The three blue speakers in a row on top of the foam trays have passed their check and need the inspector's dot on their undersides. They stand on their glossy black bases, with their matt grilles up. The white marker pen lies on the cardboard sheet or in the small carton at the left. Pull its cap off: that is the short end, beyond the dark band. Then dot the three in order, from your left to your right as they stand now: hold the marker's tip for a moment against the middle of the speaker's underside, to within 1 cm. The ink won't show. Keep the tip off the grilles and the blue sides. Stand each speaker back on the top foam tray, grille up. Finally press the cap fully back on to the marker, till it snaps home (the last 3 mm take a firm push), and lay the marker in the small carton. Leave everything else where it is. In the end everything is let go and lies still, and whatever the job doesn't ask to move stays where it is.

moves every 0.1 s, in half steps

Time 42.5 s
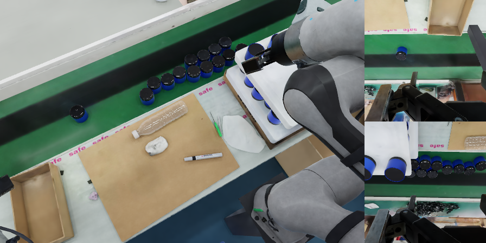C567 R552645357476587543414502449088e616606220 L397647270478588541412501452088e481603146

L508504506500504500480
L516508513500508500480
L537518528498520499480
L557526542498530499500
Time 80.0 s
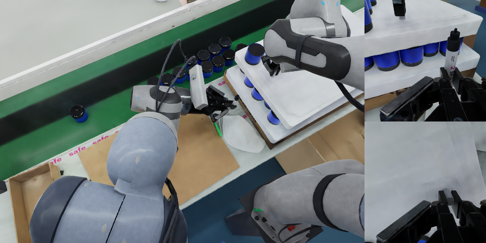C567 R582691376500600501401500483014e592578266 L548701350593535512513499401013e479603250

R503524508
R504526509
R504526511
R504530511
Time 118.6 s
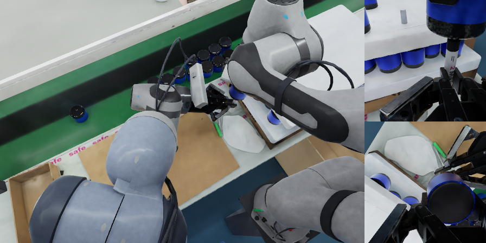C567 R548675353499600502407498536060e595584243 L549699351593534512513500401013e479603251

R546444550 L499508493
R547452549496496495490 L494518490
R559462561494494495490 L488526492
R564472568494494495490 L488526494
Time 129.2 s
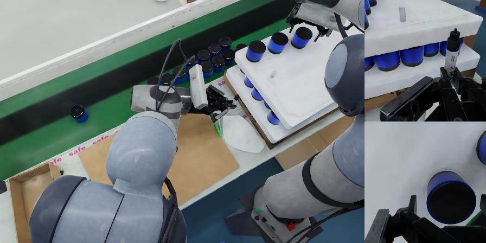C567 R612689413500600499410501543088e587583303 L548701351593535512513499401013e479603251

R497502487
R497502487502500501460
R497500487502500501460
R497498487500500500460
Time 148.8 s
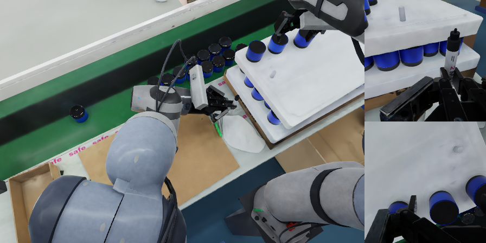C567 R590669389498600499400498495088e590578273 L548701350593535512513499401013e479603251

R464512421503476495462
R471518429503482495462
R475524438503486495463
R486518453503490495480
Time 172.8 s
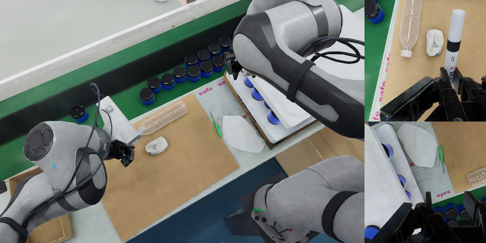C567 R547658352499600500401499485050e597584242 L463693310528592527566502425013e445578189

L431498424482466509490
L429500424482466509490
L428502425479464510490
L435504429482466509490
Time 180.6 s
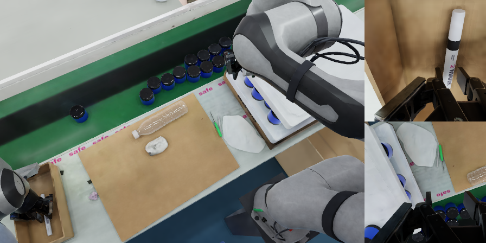C567 R546658352499600501401499486050e597584242 L386741259514593466592501539028e430587230

L503504504507502499500
L504504502504502500500
L504504502
L504506502
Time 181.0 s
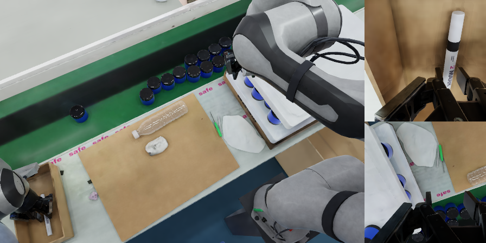C567 R546658352499600501401499486050e597584242 L386741259514593466592501539028e430587230

L504504502
L502504501
L502496501
L502490501
L502468501
L504448502
L504418500
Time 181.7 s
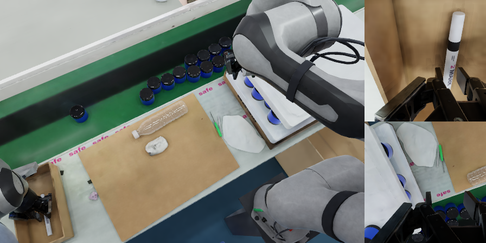C567 R546658352499600501401499486050e597584242 L385740260513593466592501539028e430587230

L507392499
L508372493
L509362487504504500500
L515356479505504503500
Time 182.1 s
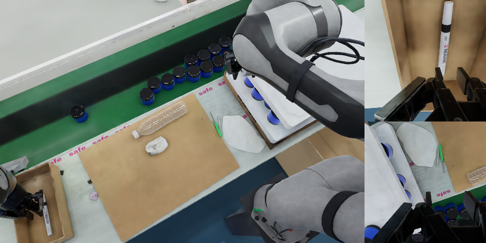C567 R546658352499600501401499486050e597584242 L385724260515593467592499539028e436582218

L518356473
L515364465
L512374459501500507500
L510404462501502507500
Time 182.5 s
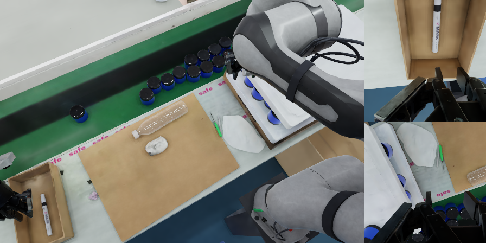C567 R546658352499600501401499486050e597584242 L387708259516594468592498539028e443578205

L509432469
L507462477
L506482479
L505492480
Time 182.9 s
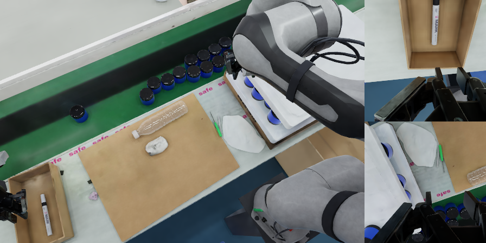C567 R546658352499600501401499486050e597584242 L388700257515594469592498540028e447578200

L504494479
L503492481
L503492481
L504492484
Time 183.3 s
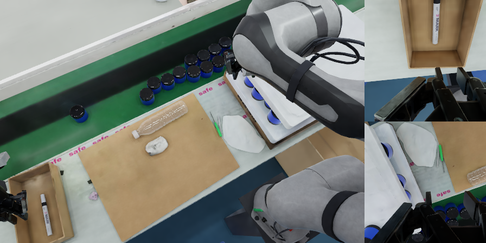C567 R546658352499600501401499486050e597584242 L388700257515594469592499539028e447578200

L503490486
L503490486
L503490486
L505490487
L504490488
L504490488e521500490
L504490488
L504490488
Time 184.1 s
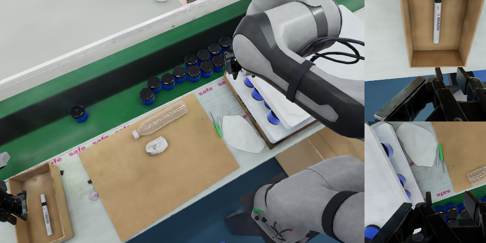C567 R546658352499600501401499486050e597584242 L388700256514594468592500539028e448577200

L505492489
L505492489
L507492490
L506492492
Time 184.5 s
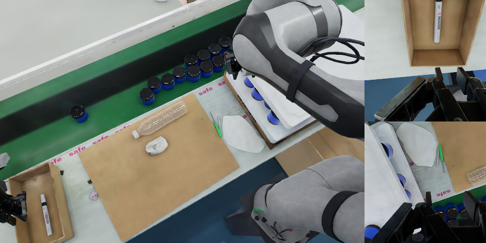C567 R546658352499600501401499486050e597584242 L388700256513594468592500539028e448577200

L505494494
L505494494
L504494493
L504494493
L503494495
L505494496
L505494496
L505494496
L505494496
L503494495
L503494495
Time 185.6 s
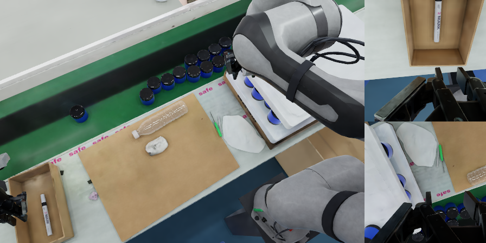C567 R546658352499600501401499486050e597584242 L388699256513594468592500539028e449577199

L503496495
L503498495
L502498496
hold
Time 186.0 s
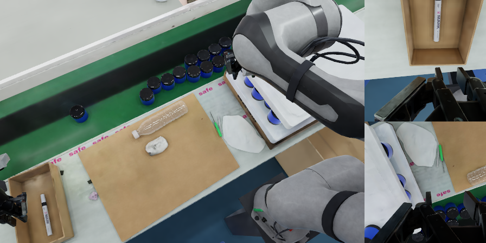C567 R546658352499600501401499486050e597584242 L388699255513594468592500539028e449577198

hold
hold
hold
hold
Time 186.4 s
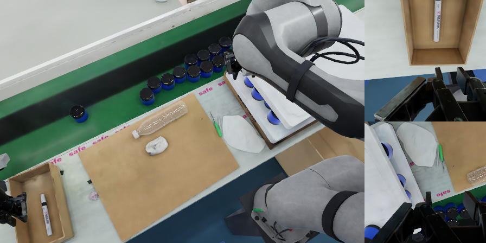C567 R546658352499600501401499486050e597584242 L388699255513594468592500539028e449577198

done
